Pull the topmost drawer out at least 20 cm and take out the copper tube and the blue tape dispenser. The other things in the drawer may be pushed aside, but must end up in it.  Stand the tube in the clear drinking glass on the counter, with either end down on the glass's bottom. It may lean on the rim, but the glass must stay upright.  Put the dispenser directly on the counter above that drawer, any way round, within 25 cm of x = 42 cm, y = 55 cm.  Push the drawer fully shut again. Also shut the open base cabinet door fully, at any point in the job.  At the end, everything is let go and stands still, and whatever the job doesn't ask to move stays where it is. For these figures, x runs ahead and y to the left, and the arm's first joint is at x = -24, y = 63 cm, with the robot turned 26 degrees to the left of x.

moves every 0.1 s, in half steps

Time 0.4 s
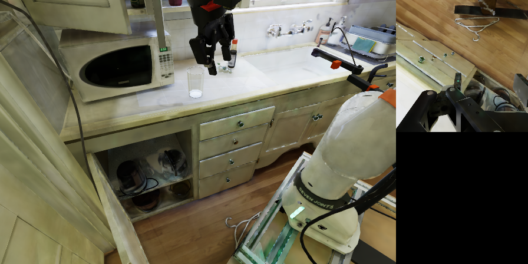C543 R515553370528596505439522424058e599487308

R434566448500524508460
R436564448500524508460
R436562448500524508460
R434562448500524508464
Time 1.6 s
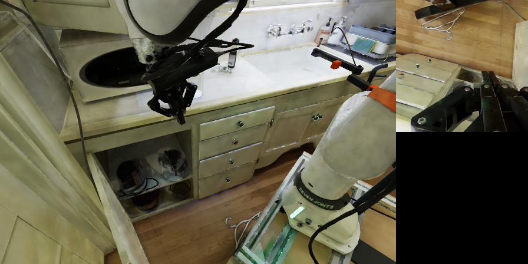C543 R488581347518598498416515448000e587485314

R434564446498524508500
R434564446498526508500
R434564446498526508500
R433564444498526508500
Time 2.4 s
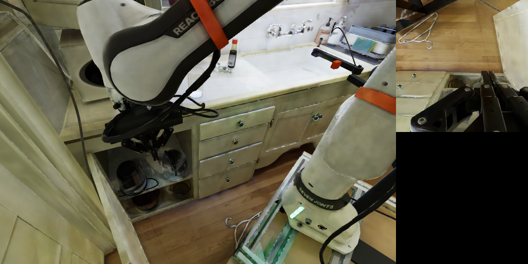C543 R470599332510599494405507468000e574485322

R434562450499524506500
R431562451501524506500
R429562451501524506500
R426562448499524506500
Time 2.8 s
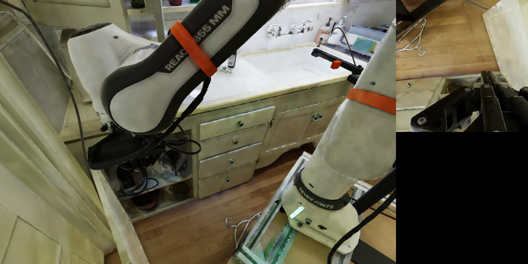C543 R463608325505600494402504479000e566487328

R424562448499524506500
R424562448499524506500
R422562447498524508500
R422564445498524508500
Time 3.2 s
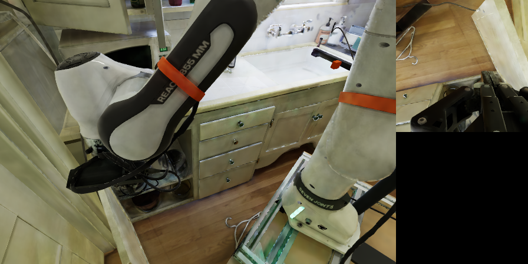C543 R454617317501600494401500490000e556491333

R424564448498524508500
R423564451499524506500
R423566451499524506500
R422566453499524506500
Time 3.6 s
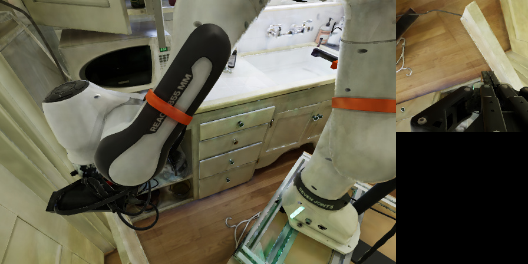C543 R445626310497600493400497501000e545497336

R421566453498524508500
R421568453500524508500
R421566453500524508500
R422568453500524508500
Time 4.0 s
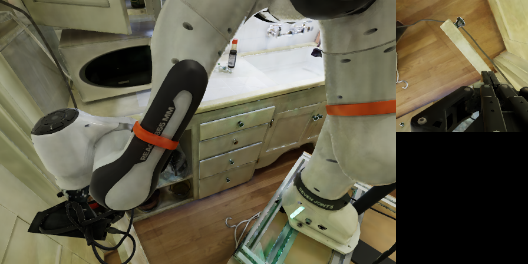C543 R436635302493599493401494512000e535504336

R421568453500524508500
R422570455502524509500
R432580464503520507500
R441588472503516507500
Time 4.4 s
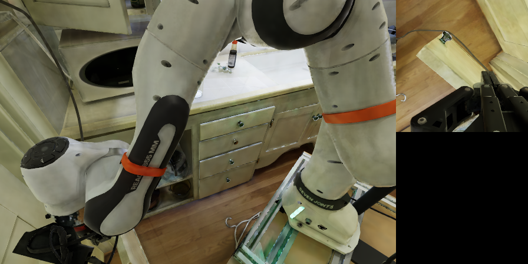C543 R429645295490599493403491522000e526513333

R450592478503514507500
R465598492503510505500
R477600501503506505500
R486598507
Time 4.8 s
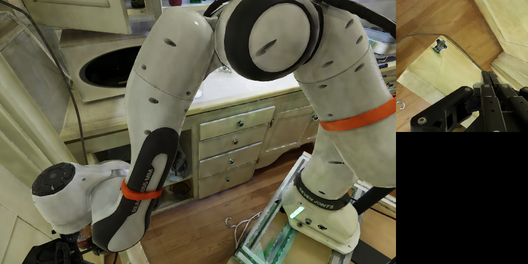C543 R426659294489599494404491525000e520521330

R505576522503502503500
R524552530506500501500
R538524540510498502500
R555508547512496501500
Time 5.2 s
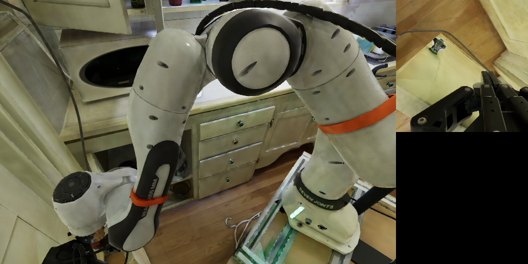C543 R429668297489599495404490524000e517525330

R569498557515494499500
R580490564517492498500
R584482571517492498500
R588480572517492498500
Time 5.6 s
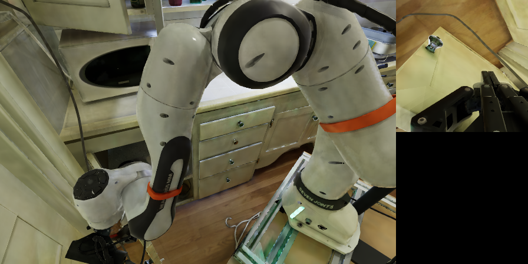C543 R439670305491600501402491519000e520521330

R588478574517492496500
R588478574517490496500
R583480577517490496500
R579480578517488496500
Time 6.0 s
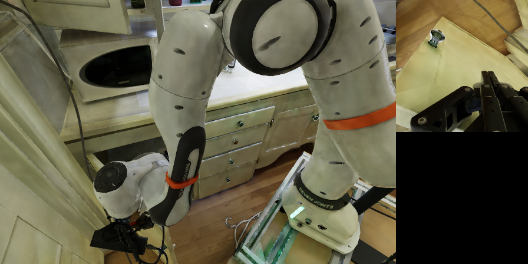C543 R450670316494599509401493514000e523516330

R574480581517488496500
R572480580517486496500
R569480582517486496500
R567480583517486496500
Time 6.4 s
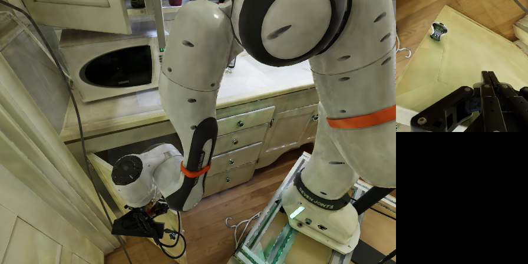C543 R460670328497599517400496508000e526512331

R563482584515484495500
R558482587515484495500
R554482588513484495500
R549482589514484493500
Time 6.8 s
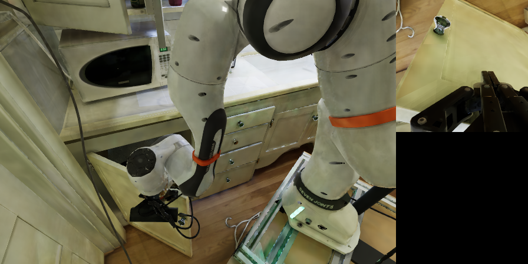C543 R467669341499597524400499502000e529510332

R547482589514482493500
R543482590514482493500
R538482593514482493500
R536482594514482491500
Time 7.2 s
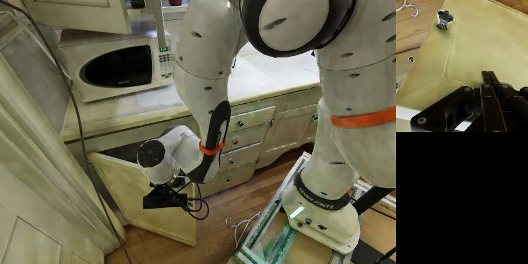C543 R473669354501595531400503495000e530509334

R531484595514482491500
R529484597514482491500
R527486598515482489500
R524488602515484489500
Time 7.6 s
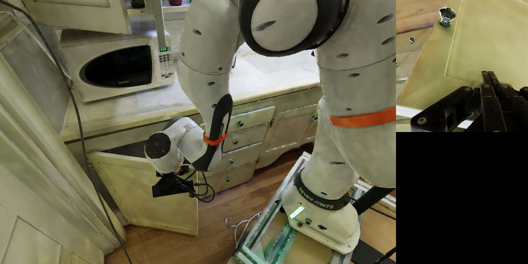C543 R477668368503593537401507489000e530509336

R519490605515484487500
R512492607515482487500
R504494610517482488500
R499498613517482488500
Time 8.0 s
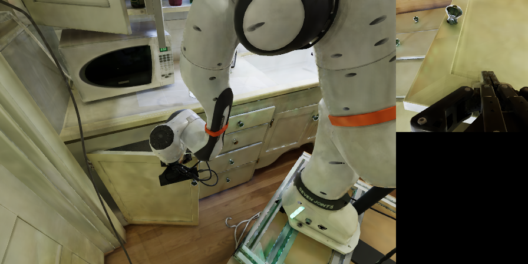C543 R479667382505590543402513483000e530509338

R494500614518482486500
R490502613516482485500
R484502613516482485500
R482502613516482485500
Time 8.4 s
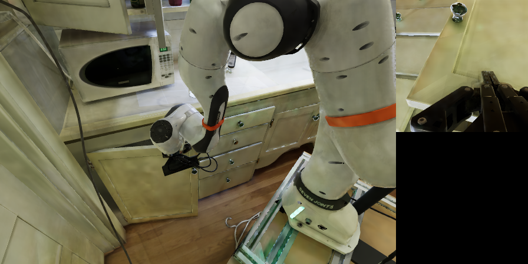C543 R479667396507587550405520478000e528512341

R478502614516482485500
R476502613516482485500
R481502584513486489500
R478502579512486491500
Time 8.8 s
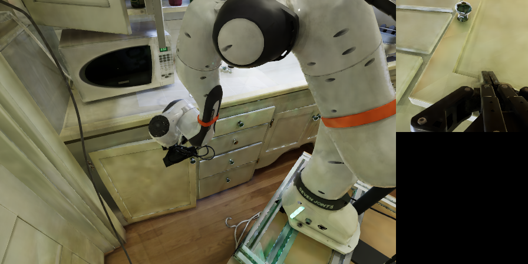C543 R477667410508583555407527473000e526516345

R480502571510488490500
R478500569510488490500
R483500556508490494500
R484500552506492493500
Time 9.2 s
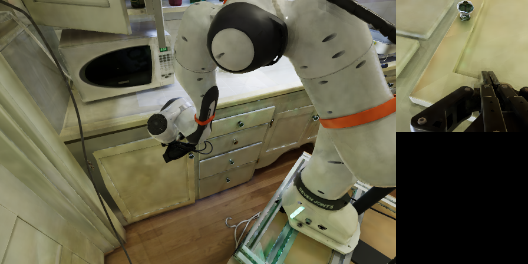C543 R475667417508581558409530471000e524519347

R485500546506492493500
R486500544505494495500
R487500540505494495500
R487500538505494495500
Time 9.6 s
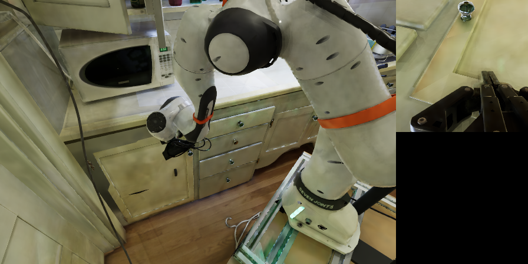C543 R473667421508580559410531470000e524521348

R490500537505494495500
R490498535505494495500
R489498539505496495500
R489496539505496495500
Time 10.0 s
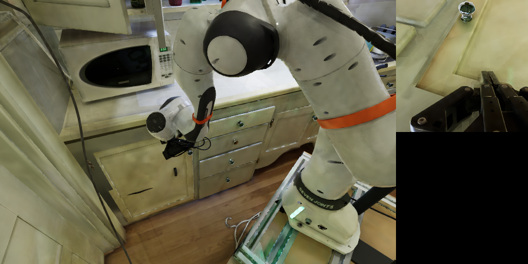C543 R473668422508580559411532469000e523521349

R490494537505496497500
R488494536505498497500
R488494536505498497500
R488494536505498497500
R488494536505498497500
R488494536
R488494536
R510490519502500492540
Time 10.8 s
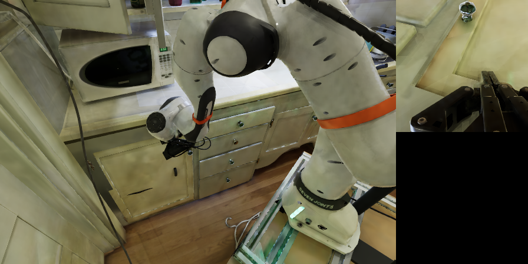C543 R473668422508580559411533468001e523521349

R533486501498502489540
R555482484495504485540
R570476463491506484540
R585470452489506483532
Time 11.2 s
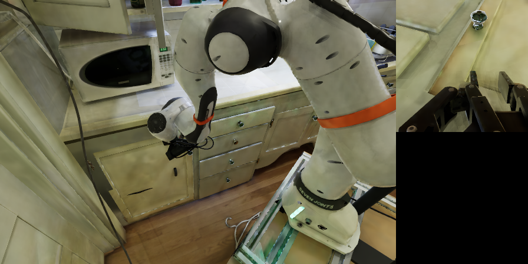C543 R479668420514580558412537469032e525520349

R592466447488506483524
R600462459487506485515
R605462473489504485507
R607464492491504488500
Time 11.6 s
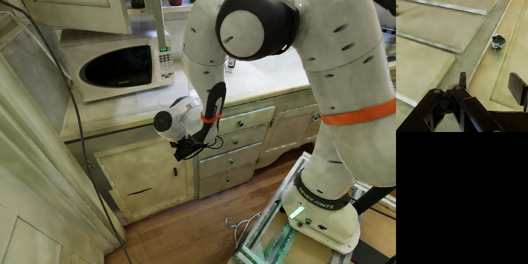C543 R492666416521582554414542470052e529514348

R607464506492504490500
R607466518494502492500
R603466526494500492500
R599468527493498494500
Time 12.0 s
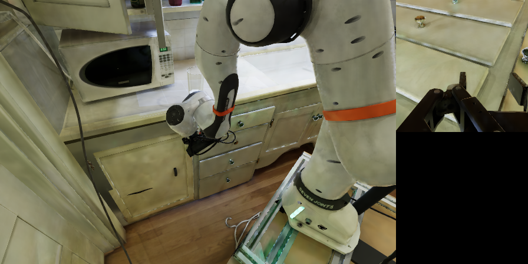C543 R507663419527582551415545472052e534510351

R595470524493498496500
R593470523494498499500
R593472523494498499500
R591472523494498499500
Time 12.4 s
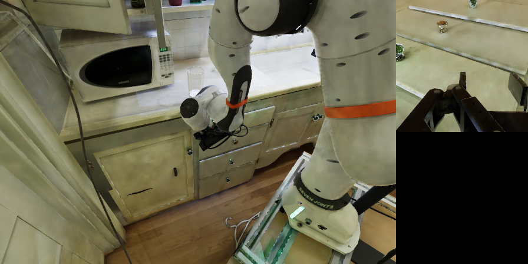C543 R521661423529582550416547472052e539506353

R591472523492500498500
R591472523493500496500
R589472523493498496500
R589474523494498499500
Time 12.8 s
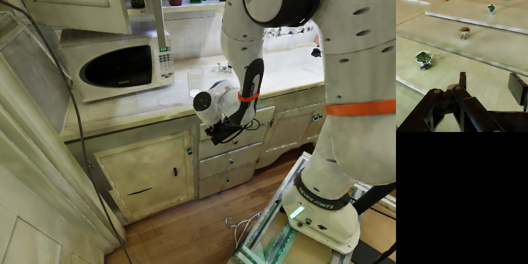C543 R534659428533582548417549473052e544504356

R589474523494498499500
R589474523494498499500
R589474525492498498500
R586482528492498498500
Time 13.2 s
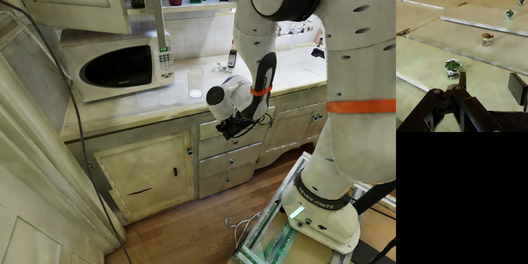C543 R548657432535582546418550473052e549502359

R583490531494498499500
R570506537
R553518537
R539528538
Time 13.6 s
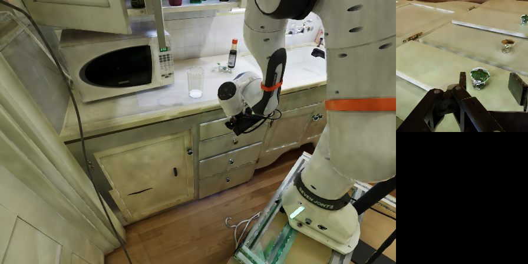C543 R559657437536582544418550472052e552503362

R520526531
R509530531
R504528528
R504528528
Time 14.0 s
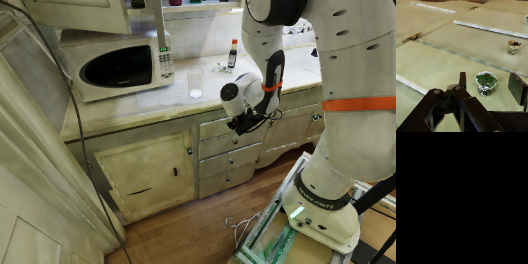C543 R561660440536582544419551471052e550506366

R504526526
R504524526
R503522523
R503522523
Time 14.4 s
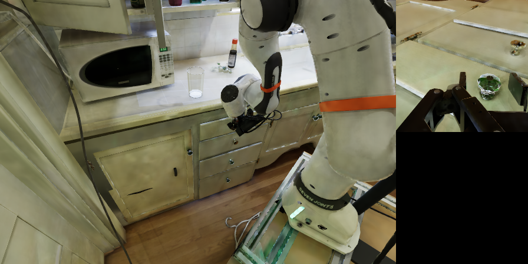C543 R562663442536582544419551471052e548509368

R501520521
R500516518
R497512514
R495508511
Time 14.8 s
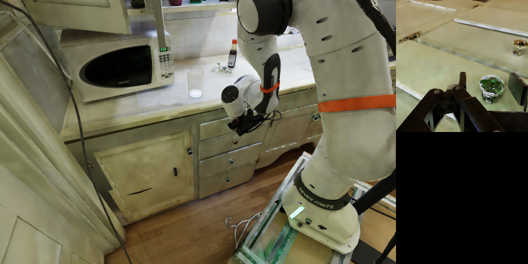C543 R563664444536582544419551471052e547511370

R494506507
R494506507
R497506505
R497504503
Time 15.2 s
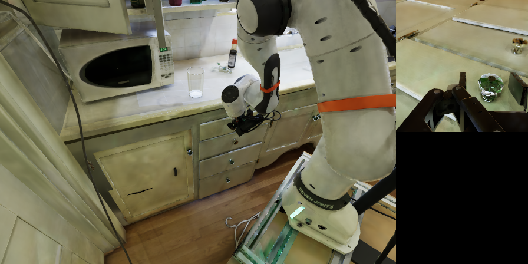C543 R562665444535583544419550471052e547511370

hold
hold
hold
hold
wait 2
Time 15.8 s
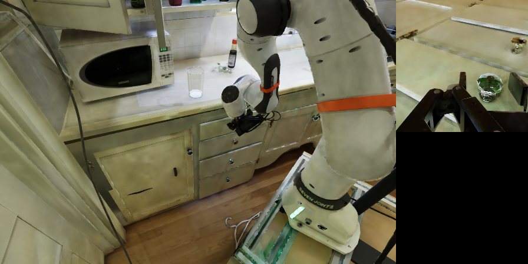C543 R562665444535583544418550471052e547512371

R502498500498500498460
R502498500498500498460
R502498500498500498460
R502498500498500498460
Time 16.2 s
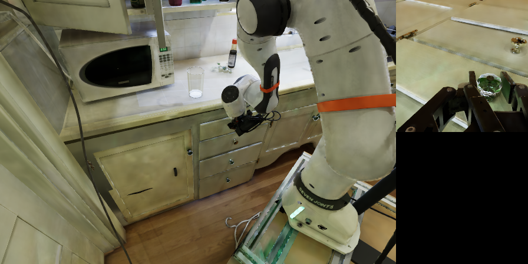C543 R562666444534583544418550471030e547512371

R502498500498500498469
R504496501500500498472
R511498480498500498472
R516500457498500498472
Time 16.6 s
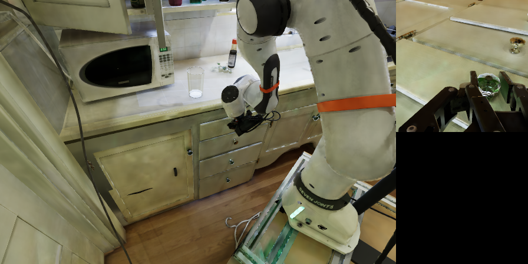C543 R561666444534583544418549471028e547512371

R526500430495502497490
R537498404493504496490
R544498379489506493490
R551498360487508493490
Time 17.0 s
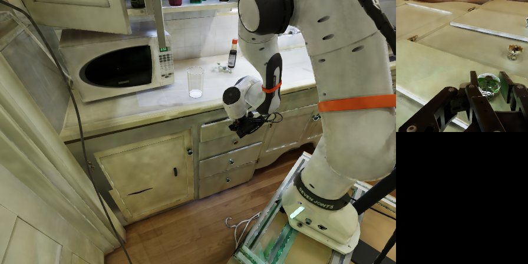C543 R563666439535583543418550470028e548510369

R555498351487510493490
R556498347487510495490
R555498349487510495490
R555498349487510495490
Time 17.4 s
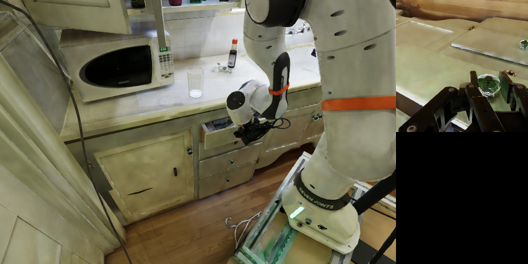C543 R568666426538584538419550470028e550506366

R555498351487510495490
R554496352487510495490
R554496352487510495490
R554496352487510495490
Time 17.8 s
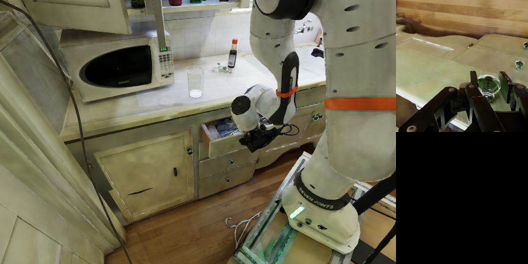C543 R573666412540586532418550470028e553503364

R554496352487510495490
R554496352487510493490
R553494358489508493490
R549494368489508495490
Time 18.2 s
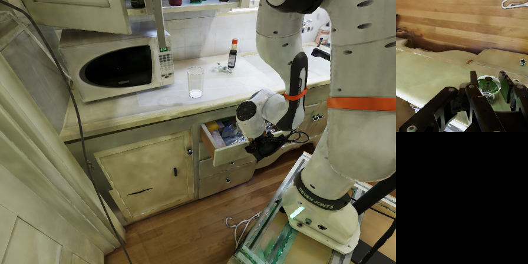C543 R578666399543586527419550470028e556500361

R544494381491508496490
R536494406493506496490
R531494417495506497490
R527494426495506497490
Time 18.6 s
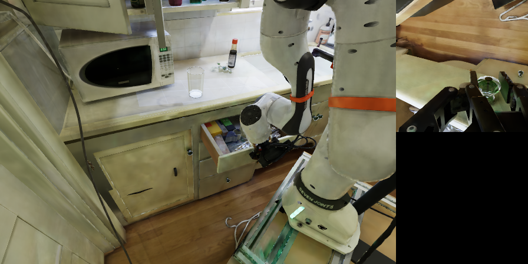C543 R581666390544587524418549470028e557499360

R526494430497504497490
R526494432497504497490
R525494434497504497490
R525494434497504497490
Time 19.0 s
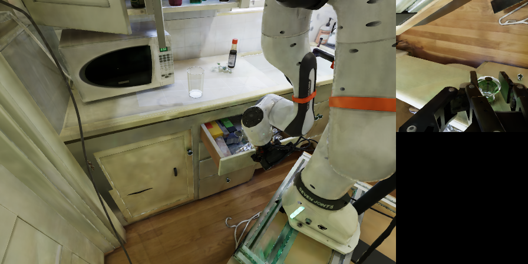C543 R582666387544587523418549470028e558498360

R525494434497504497490
R525494436497504497490
R522494439497504497490
R521494445497504497490
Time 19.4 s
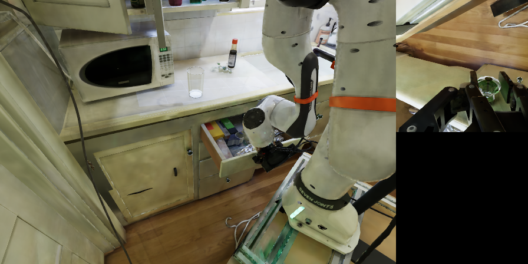C543 R583666384545587522418549470028e558498360

R519494451
R517494455
R516494457
R516494457
R516494457
R516494457
R514494466498504498540
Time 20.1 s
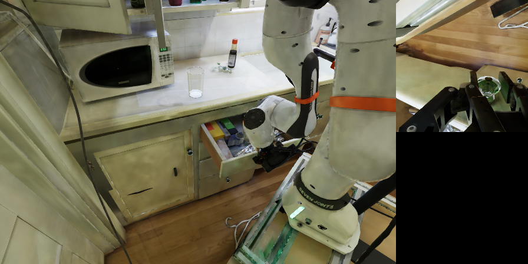C543 R583666384545587522418549470028e558498360

R510496476498504498540
R510496476498504498540
R506494483498504498540
R489464483495508493540
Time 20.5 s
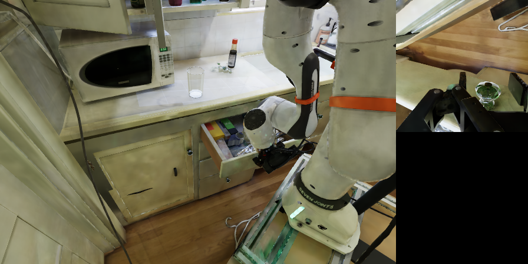C543 R584666382546587520418550471057e559497359

R476436478493514486532
R461408473491514484523
R453388465489514483514
R453380465489520487506
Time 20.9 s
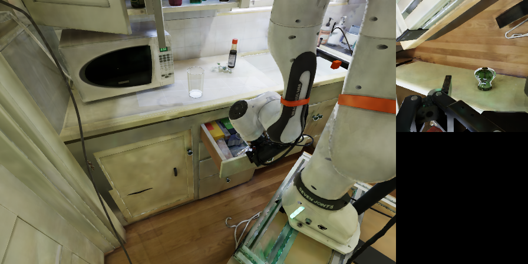C543 R578657382555583513421556477084e566491350

R458378470490528490500
R467398490498538500500
R475418509505542507500
R485438521509546512500
